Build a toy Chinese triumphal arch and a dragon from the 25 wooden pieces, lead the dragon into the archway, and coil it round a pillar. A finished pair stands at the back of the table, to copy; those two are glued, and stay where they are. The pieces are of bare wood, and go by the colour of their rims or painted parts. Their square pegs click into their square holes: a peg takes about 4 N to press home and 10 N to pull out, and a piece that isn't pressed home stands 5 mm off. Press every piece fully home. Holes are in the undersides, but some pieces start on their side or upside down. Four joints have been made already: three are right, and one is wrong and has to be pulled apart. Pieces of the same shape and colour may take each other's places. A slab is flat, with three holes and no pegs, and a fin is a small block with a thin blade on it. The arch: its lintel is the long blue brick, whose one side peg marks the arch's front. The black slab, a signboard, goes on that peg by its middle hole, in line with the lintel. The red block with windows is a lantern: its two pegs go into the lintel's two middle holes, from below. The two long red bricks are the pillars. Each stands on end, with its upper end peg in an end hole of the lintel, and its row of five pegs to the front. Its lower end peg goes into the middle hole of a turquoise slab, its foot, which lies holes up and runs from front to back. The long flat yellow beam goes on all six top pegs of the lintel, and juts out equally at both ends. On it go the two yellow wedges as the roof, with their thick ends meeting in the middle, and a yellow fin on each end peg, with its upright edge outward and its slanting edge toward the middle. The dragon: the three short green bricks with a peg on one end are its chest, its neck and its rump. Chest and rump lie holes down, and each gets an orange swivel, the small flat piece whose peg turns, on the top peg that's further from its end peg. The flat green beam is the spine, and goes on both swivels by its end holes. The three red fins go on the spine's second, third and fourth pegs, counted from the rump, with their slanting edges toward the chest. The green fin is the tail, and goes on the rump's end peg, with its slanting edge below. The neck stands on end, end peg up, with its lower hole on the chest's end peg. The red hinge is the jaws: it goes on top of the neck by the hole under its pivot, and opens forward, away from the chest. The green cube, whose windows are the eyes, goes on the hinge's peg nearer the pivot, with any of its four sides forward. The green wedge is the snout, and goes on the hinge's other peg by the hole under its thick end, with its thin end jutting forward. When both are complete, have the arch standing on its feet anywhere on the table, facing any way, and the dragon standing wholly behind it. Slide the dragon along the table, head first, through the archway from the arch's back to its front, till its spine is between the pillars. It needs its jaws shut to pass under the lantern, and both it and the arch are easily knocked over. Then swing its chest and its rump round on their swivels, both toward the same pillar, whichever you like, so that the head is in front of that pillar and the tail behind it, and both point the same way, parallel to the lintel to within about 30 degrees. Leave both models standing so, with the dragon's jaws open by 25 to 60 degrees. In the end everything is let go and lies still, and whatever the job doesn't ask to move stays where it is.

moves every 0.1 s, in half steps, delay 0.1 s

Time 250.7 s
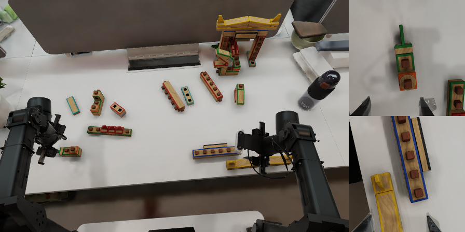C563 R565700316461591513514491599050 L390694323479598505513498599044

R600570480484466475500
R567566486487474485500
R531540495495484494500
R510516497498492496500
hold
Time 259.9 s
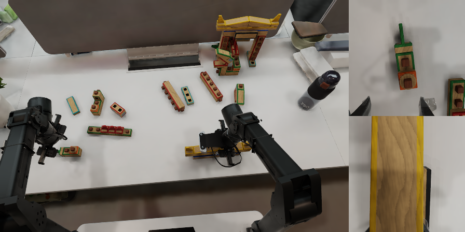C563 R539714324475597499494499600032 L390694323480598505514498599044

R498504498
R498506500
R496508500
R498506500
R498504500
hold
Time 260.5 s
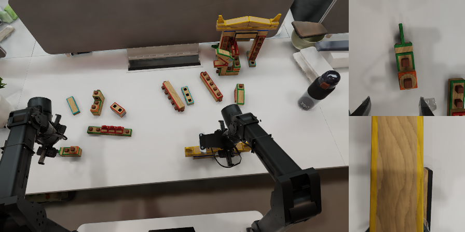C563 R539715324474597499494500600032 L390694323480598505514498599044

hold
R502510496498500500490
R507518493496500496490
R511524491495500494490
R515532487493500491490
R519540484489500489490
R524548482487502487490
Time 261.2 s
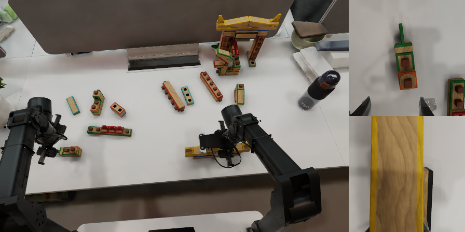C563 R539715324474597499494500600032 L390694323480598505514498599044

R522544482489502487490
R521540486493500485490
R521538488493500485490
R521538488491500485490
R515526493495500490490
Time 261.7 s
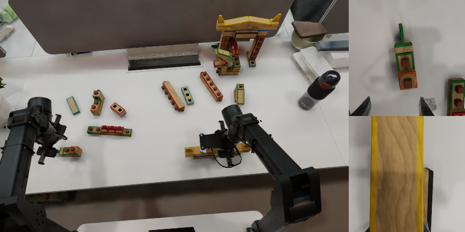C563 R539715324474596498494500600032 L390694323480598505514498599044

R506514499501500494490
R502508502502500498490
R498504502502500500490
R498506502
R498508502
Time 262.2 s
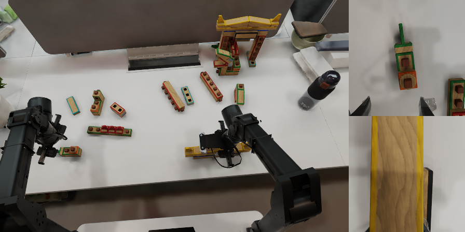C563 R539715324474597499494499600032 L390694323480598505514498599044

R500508502
R500508502
R500508502
R500508500
R498508502
R500508502
R500508502
R500508502
R500508502
R500508502
R500508500
R504518494496500496490
R511530489495500494490
R519540484491502489490
R526552478487502485490
R528554478485502483490
R530554478486502481490
R530552478486502479490
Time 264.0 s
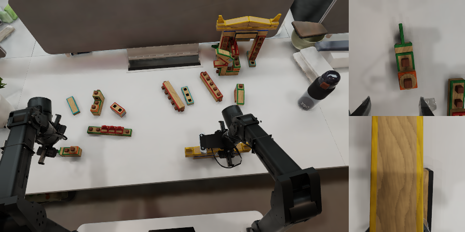C563 R539716324473596498494500600032 L390694323480598505514498599044

R530546478488502481490
R519524488495500488490
R510506495501500492490
R504498500502500496490
R498492502502500500490
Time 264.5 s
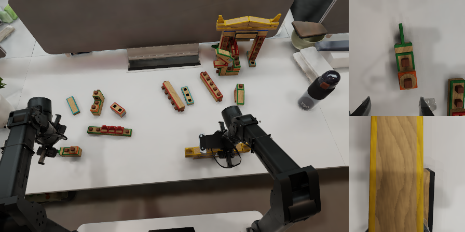C563 R539717324473596499494500600032 L390694323480598505514498599044

R498494502
R500496500
R500496500
R500496500
R500496500
R500496500
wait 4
R500498500502500500514 L500500500500500500537
R500498500502500500514 L500500500500500500537
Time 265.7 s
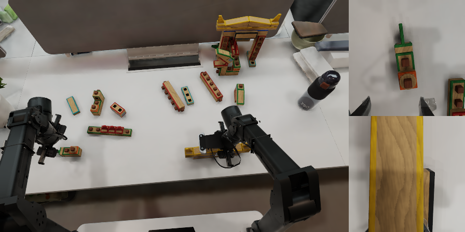C563 R539717324474596499494500600034 L390694323480598505514498599057

R500498500500500500510 L500500500500500500524
L500500500500500500506
R500504498
R502506496
R502506496
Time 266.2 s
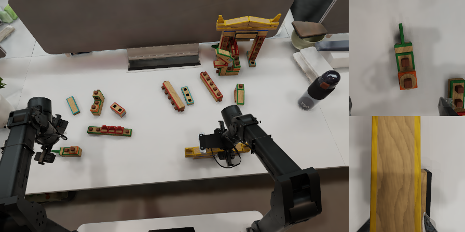C563 R538716324473596500494498600044 L390694323480598505514498599081

R506486497 L513502513500518496500
R512468495 L524506528502536494500
R521432494498506498500 L545512556507570493500
R529410492498510498500 L562516577509594493500
R533410489500520500500 L571518588512610495500
R535424485500526500500 L573518590516614497500
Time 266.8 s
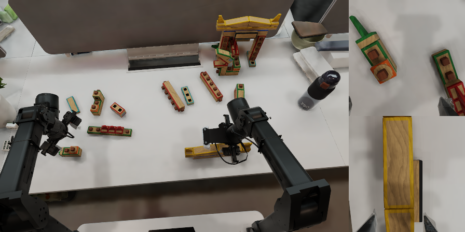C563 R541701324473596502498497600044 L399697333489598515556493583081

R523460488498518500500 L571516590520614502500
R511490493498508500500 L571514590524614504500
R504506496 L573514590530614507500
R504506498 L573514588533614509500
R504506498 L573512588537612511500
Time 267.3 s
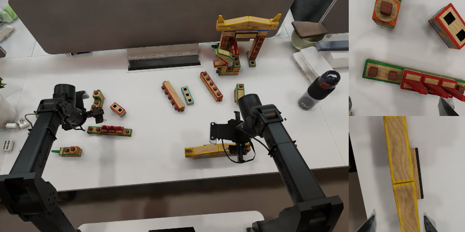C563 R545693323473596506508496600044 L418702354513594532599487498081

R502506498 L573512588541610513500
R502504500 L564522578535588511500
R502504500 L553534565528566506500
R502504500 L531522537516536503500
R502504500 L515504517510516501500
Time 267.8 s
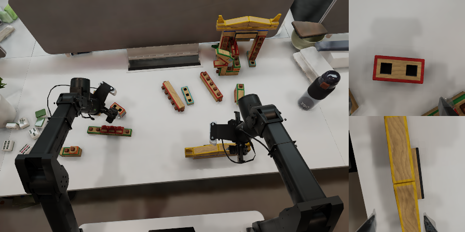C563 R545693323473596506508496600044 L430709368528588538582499442081

R502504500 L507490511506506499500
R502504500 L505490508504502496500
R502504500 L505492506
R502504500 L504496504
R502504500 L504496504
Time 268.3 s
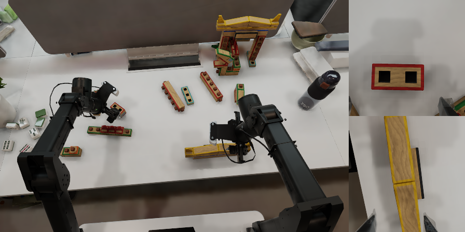C563 R545693322473596505508497600044 L431709370529587539579501439081

L504496504
L504496504
L504496504
L504496504
L502496504
L502496504
